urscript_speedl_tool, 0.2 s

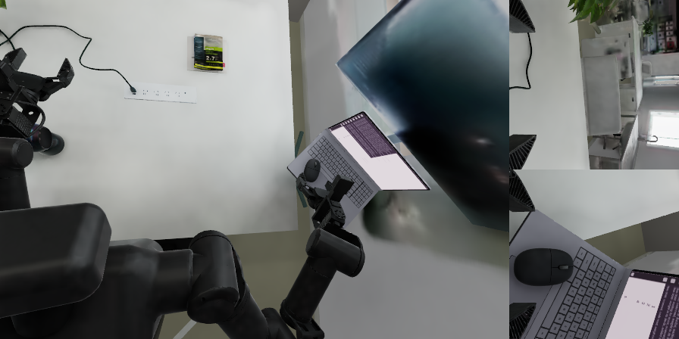R 422 793 68, 19 76 62, 96 -2 -27, 101. L -440 771 424, 12 27 96, 99 2 -13, 108. Camera 994, 23 97 11, 97 -23 0

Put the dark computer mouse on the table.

speedl(in_tool([-0.014, 0.030, -0.010, -0.02, -0.02, 0.01]), a=5) # right
rq_move(20) # right
speedl(in_tool([0.000, 0.000, 0.000, 0.00, 0.00, 0.00]), a=5) # left
rq_move(0) # left
